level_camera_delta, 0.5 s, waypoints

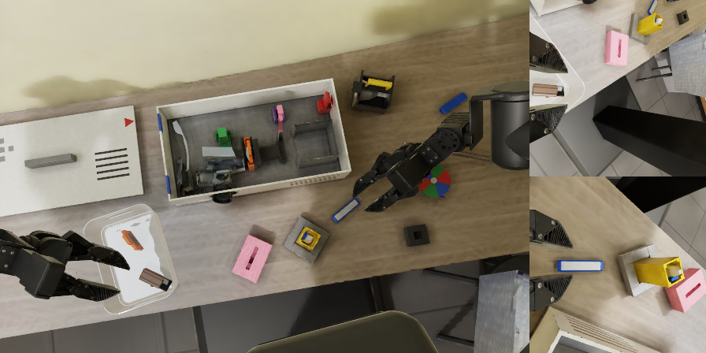R 204 948 117, -47 80 -38, -63 0 78, 32. L -252 799 -39, 60 76 -24, -36 0 -93, 38. Camera 990, 0 99 17, 100 0 0

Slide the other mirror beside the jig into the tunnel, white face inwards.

R485524487500500500501 L500500500500500500501
